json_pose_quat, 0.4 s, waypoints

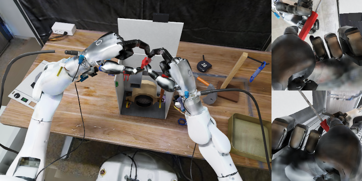R 448 6 431, 30 95 7, -64 25 -72, 16, tips 6 -144 240, 6 -168 239, 13 -140 144, 30 -147 140, 45 -146 123. L 419 17 460, 8 -92 -37, 66 -23 71, 37, tips -42 135 240, -42 181 239, -17 145 148, 0 152 138, 18 158 127. Camera 38 -11 887, 54 7 -84, 14 -99 0
{"right": {"position": [0.448, 0.006, 0.431], "rotation": [0.711, -0.589, 0.346, 0.166], "gripper": 0.016, "thumb": [0.006, -0.144, 0.240], "index": [0.006, -0.168, 0.239], "middle": [0.013, -0.140, 0.144], "ring": [0.030, -0.147, 0.140], "little": [0.045, -0.146, 0.123]}, "left": {"position": [0.419, 0.017, 0.460], "rotation": [0.534, 0.766, 0.316, -0.167], "gripper": 0.037, "thumb": [-0.042, 0.135, 0.240], "index": [-0.042, 0.181, 0.239], "middle": [-0.017, 0.145, 0.148], "ring": [0.000, 0.152, 0.138], "little": [0.018, 0.158, 0.127]}}

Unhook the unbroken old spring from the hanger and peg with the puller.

{"right": {"position": [0.448, 0.006, 0.430], "rotation": [0.709, -0.591, 0.347, 0.167], "gripper": 0.000}, "left": {"position": [0.416, 0.022, 0.465], "rotation": [0.515, 0.781, 0.335, -0.115], "gripper": 0.040, "index": [-0.041, 0.181, 0.239]}}
